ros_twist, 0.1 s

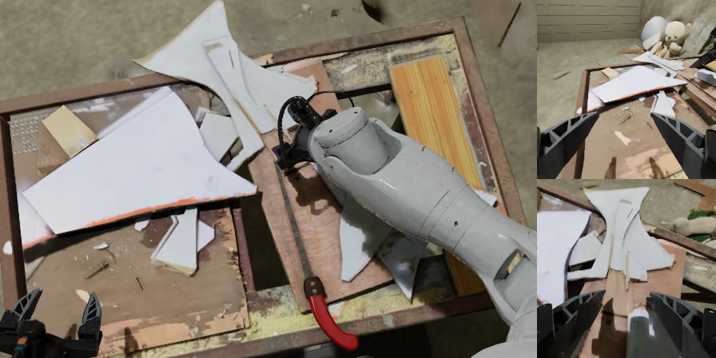R 460 -113 80, 43 20 -88, 42 -91 0, 66. L 250 302 165, 78 -22 -59, -27 -96 1, 79. Camera 98 13 1205, 26 -5 -97, -19 -98 0

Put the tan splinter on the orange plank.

right_twist: {linear: {x: 0.028, y: 0.010, z: -0.086}, angular: {x: 0.02, y: -0.03, z: -0.02}}
right_gripper: {position: 0.026}
left_twist: {linear: {x: 0.000, y: 0.000, z: 0.000}, angular: {x: 0.00, y: 0.00, z: 0.00}}
left_gripper: {position: 0.079}
